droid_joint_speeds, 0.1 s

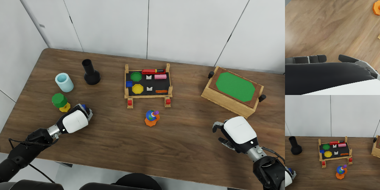R joints 13 -46 -8 -33 -38 -14 28, 307 -277 96, 3 36 -93, 74 62 26, 25, tips -55 131 169, -52 173 165, -39 119 98, -57 126 97, -77 128 95. L joints 5 55 -27 -1 111 8 33, 372 318 12, 68 19 -71, 27 -96 0, 40, tips 58 123 171, 53 184 164, 41 124 102, 57 127 101, 77 129 98. Camera 37 -9 846, 48 6 -88, 13 -99 0

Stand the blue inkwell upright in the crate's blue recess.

[0.00, 0.00, 0.00, 0.00, 0.00, 0.00, 0.00, 0.67, 0.000, 0.000, 0.000, 0.000, 0.000, 0.000, 0.000, 0.000, 0.000, 0.000, 0.000, 0.000, 0.000, 0.000, 0.000, 0.01, 0.00, 0.00, 0.03, -0.01, 0.00, 0.04, 1.00, 0.000, 0.000, 0.000, 0.000, 0.000, 0.000, 0.000, 0.000, 0.000, 0.000, 0.000, 0.000, 0.000, 0.000, 0.000]
